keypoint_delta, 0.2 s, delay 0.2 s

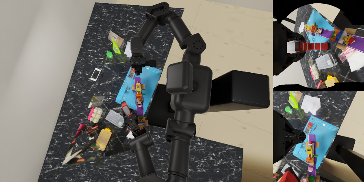R 12 1050 344, 0 100 0, 8 0 -100, 0. L -66 1036 38, -29 79 53, -86 3 -51, 46. Camera 1259, 0 98 19, 100 0 0

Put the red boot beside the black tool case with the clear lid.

R500500500500500501500500501 L467511490523505497440507457
